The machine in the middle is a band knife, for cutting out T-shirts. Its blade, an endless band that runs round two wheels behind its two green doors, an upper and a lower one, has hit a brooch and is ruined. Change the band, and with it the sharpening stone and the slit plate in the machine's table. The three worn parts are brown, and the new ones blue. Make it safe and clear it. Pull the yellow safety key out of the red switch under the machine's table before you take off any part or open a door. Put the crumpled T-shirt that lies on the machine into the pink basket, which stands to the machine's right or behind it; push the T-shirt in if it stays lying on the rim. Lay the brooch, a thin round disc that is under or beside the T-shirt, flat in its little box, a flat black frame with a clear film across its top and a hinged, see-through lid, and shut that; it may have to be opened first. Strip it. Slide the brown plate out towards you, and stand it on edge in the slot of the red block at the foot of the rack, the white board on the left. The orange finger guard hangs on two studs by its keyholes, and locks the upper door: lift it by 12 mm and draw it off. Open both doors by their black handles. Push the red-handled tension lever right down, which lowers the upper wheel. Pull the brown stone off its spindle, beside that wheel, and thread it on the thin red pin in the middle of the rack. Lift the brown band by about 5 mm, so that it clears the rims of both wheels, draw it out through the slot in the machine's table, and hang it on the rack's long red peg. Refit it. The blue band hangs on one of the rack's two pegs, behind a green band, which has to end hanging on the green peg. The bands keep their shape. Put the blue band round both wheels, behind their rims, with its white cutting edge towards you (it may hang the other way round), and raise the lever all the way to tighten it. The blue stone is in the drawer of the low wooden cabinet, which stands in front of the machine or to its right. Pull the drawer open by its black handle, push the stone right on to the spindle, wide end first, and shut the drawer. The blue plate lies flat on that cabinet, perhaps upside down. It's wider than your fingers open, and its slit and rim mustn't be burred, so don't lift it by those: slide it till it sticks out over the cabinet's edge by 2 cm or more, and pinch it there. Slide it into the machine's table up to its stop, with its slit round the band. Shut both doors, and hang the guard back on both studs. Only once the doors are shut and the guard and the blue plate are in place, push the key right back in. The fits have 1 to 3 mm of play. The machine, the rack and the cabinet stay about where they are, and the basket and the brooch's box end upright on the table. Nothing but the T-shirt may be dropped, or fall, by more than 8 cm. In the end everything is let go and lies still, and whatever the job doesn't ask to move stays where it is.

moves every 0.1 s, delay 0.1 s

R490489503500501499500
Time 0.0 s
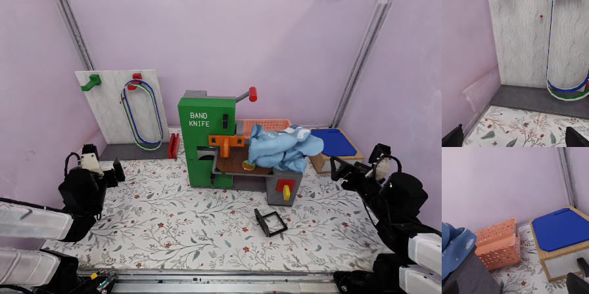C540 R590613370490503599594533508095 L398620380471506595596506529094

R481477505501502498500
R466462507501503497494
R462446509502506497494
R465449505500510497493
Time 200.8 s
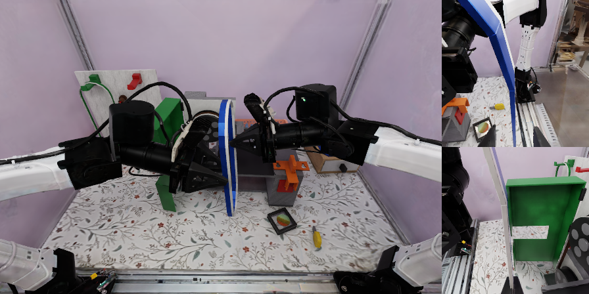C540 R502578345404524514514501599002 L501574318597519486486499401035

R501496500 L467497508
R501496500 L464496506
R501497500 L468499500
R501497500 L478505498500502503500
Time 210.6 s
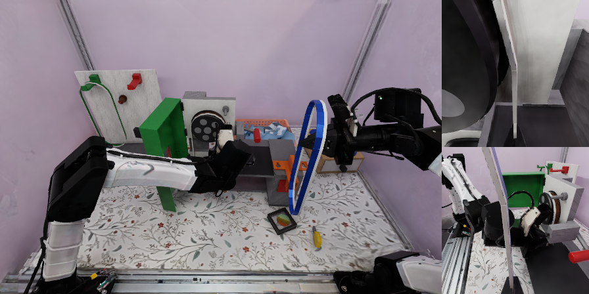C540 R543578345404520518518498598002 L502613388502527596600501498002

L499483484497502498499
L499483478498502497499
L499483473499502497499
L498479466501501497499
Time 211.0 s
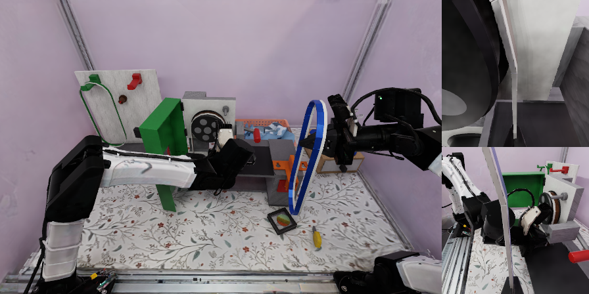C540 R543578345404520518518498598002 L502613387502531595600502497002

L499475460502501496499
L498469454504501496499
L496466452505501496499
L494462454506500496499
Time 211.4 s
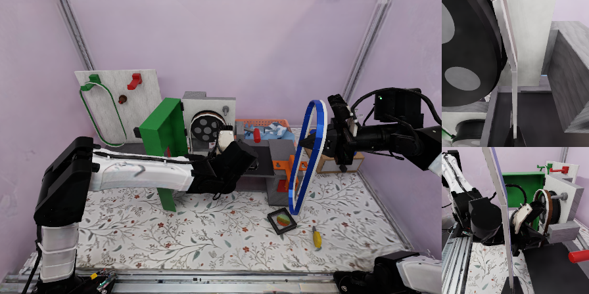C540 R543578345404520518518498598002 L502610379503531595600502496002

L494456456506500494499
L493453454506499493499
L492451452506499492499
L495448450509499491499
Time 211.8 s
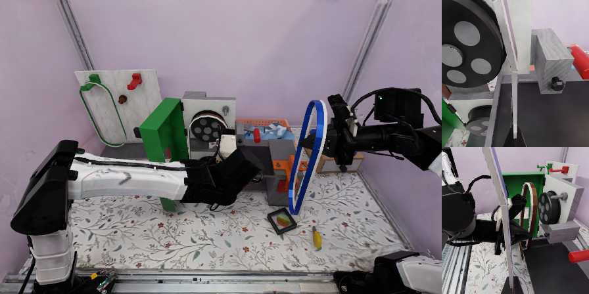C540 R543578345404520518518498598002 L502604368504529596600506494002

L499446449513500490499
L505433455513504489499
L508421462512508490499
L503430477509505491499
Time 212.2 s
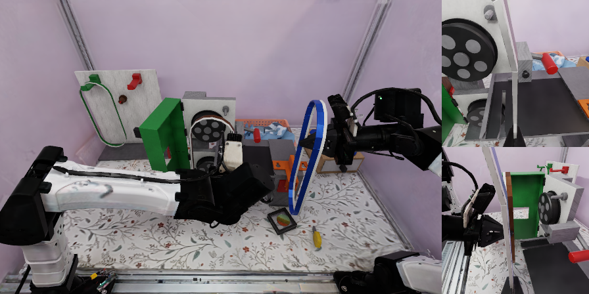C540 R543578345404520518518498598002 L507596354511523597599504488002

L499418488508507489499
L498413494507509489499
L495407499507512490499
L495423498505510490499
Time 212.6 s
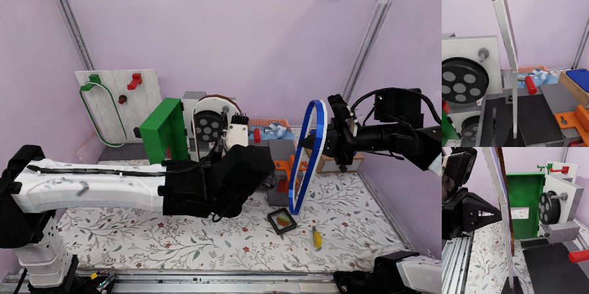C540 R543578345404520518518498598002 L510578351520516597598500480002

L490421502505510490499
L484422508506510491499
L481416513507511491499
L480432509506509493499
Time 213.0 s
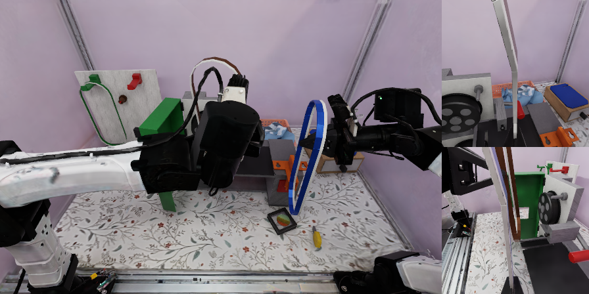C540 R543578345404520518518498598002 L511561353529512595596495472002

L473429511507508492499
L469430511508509493499
L461427518509508493499
L452424523511507493499
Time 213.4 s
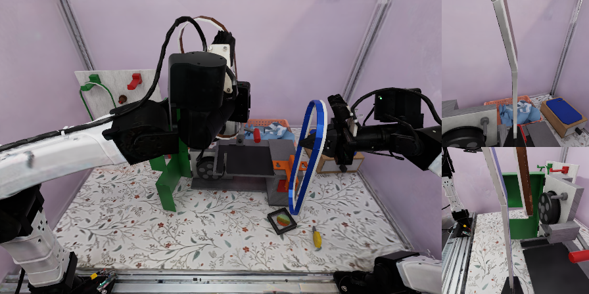C540 R543578345404520518518498598002 L506543360535505594594492466002

L460439511509506494499
L458443510509506495499
L457448511510506496499
L455456516509505498499
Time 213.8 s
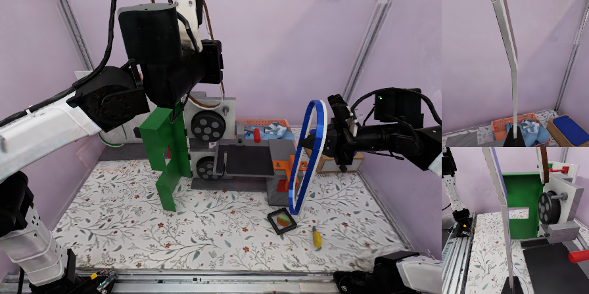C540 R543578345404520518518498598002 L494528369536497593593492464002

L450461519509502498499
L453463513508503497499
L467468501507505496499
L469475502506504497499
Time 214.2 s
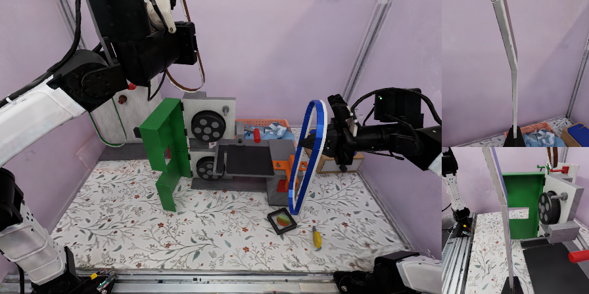C540 R543578345404520518518498598002 L481522380534494594594495466002

L468483505505503498499
L462488512505501499499
L468490507504501499499
L472498507503501499499
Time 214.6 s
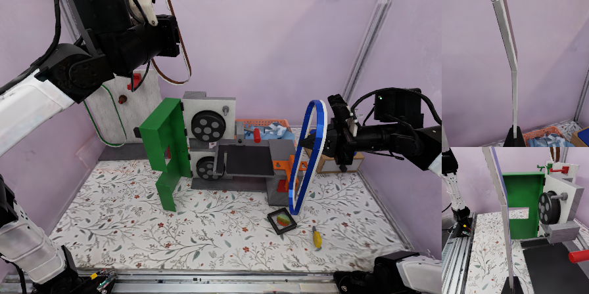C540 R543578345404520518518498598002 L471521387532493594595497468002

L477504506502502499499
L474512511501501500499
L477503508
L479502505503501497499
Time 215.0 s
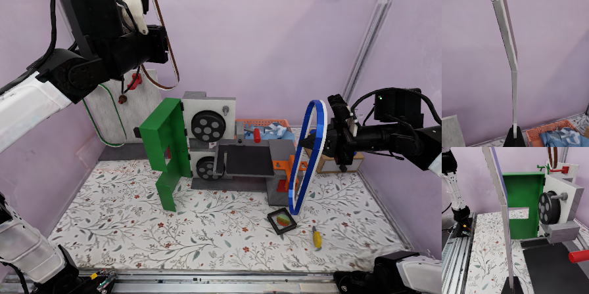C540 R543578345404520518518498598002 L465527393530498595595499469002

L481503502503501496499
L478509506502501496499
L479503504503500495499
L481504503503500494499
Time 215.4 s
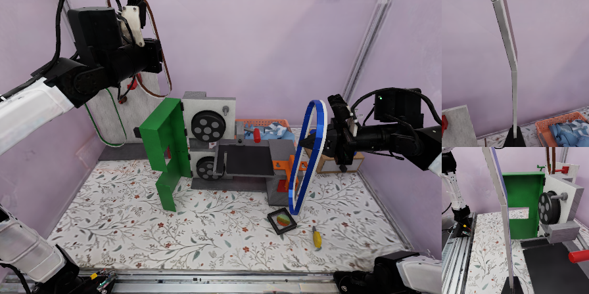C540 R543578345404520518518498598002 L457537400527505596596502473002

L484506501503500494499
L482511503502500494499
L483504501503499494499
L484505500504499493499
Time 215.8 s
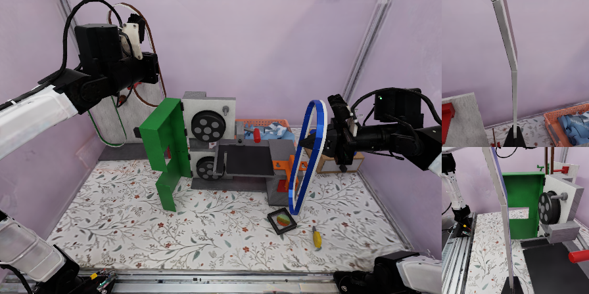C540 R543578345404520518518498598002 L453546404525510596597503475002

L486507499504499493499
L484514501503499493499
L486505500504499493499
L486506499504499493499
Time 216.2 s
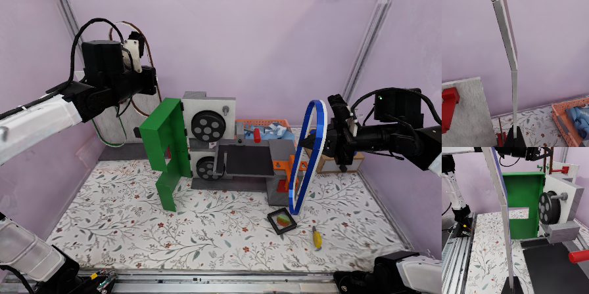C540 R543578345404520518518498598002 L447558408521516596598503479002

L488506498505499493499
L486514499504499493499
L488508498505499493499
L489508497505499493499
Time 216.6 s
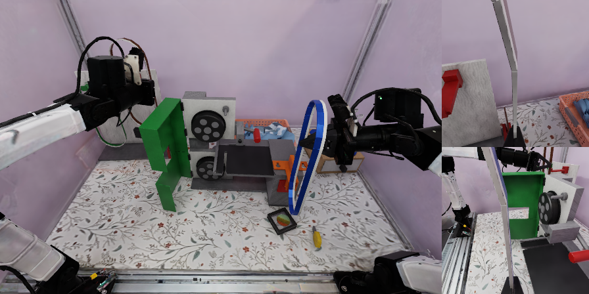C540 R543578345404520518518498598002 L443569411518521596598503481002

L490507496506499493499
L489513497505498493499
L490507496506498493499
L490507497507498493499
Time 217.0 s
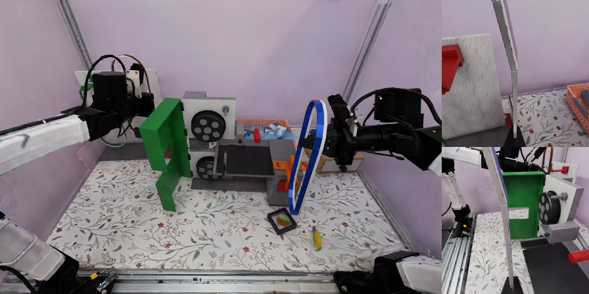C540 R543578345404520518518498598002 L440579412516525595598503483002

L491507497508498493499
L491511497507497493499
L491510497507497494499
L495498497508498494499
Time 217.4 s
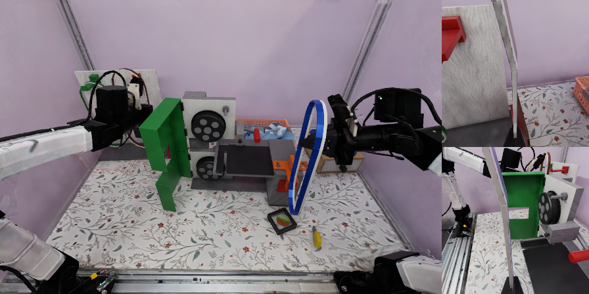C540 R543578345404520518518498598002 L436590412513528595599502486002

L496495498509498494499
L497496499508498494499
L498499498508498495499
L498502498507498495499
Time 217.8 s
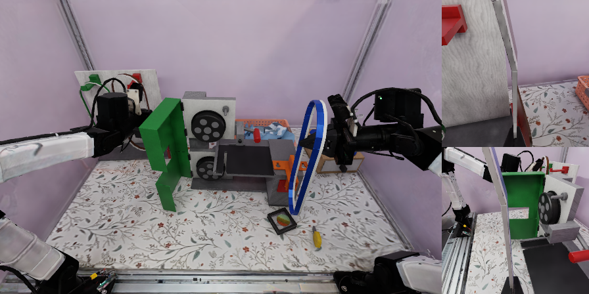C540 R543578345404520518518498598002 L435593412513526596599501486002

L497501499506498495499
L497501500506498496499
L497501500506498496499
L497502499506498496499
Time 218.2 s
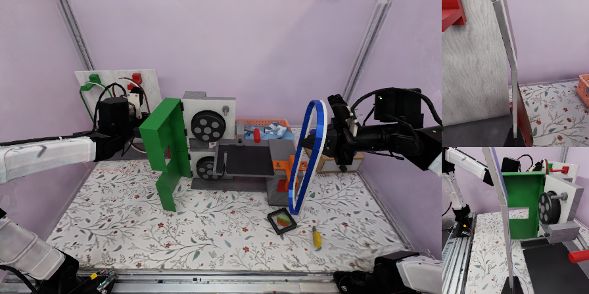C540 R543578345404520518518498598002 L435596412513525596599501487002

L497502499505498496499
L497498499505498496499
L497494499505498496499
L497493498505498496499
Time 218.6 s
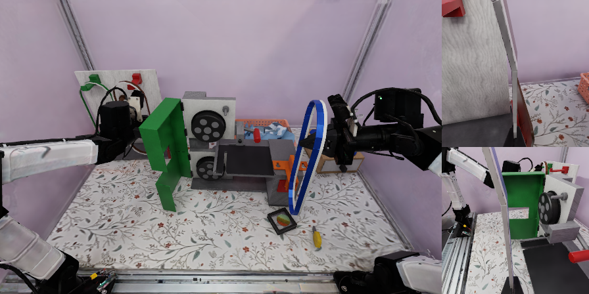C540 R543578345404520518518498598002 L435599412513525596599501487002

L498493498505498496499
L498493498505498497499
L499491499504499497499
L500490499504499498499
